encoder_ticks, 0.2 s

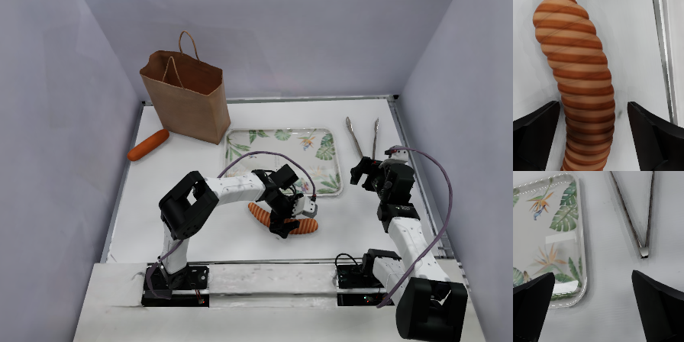R joints -8 51 23 4 -8 11, 306 -316 144, 91 2 -41, -8 -97 -22, 83. L joints -55 112 72 -31 34 40, 163 -58 36, -32 -55 -77, -94 25 22, 74. Camera -162 32 969, 50 1 -87, -1 -100 -2
1956,2625,2312,2092,1952,2170,83,1426,3324,2864,1691,2439,2505,74

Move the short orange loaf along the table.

1956,2625,2312,2092,1952,2170,83,1438,3300,2946,1575,2440,2517,74
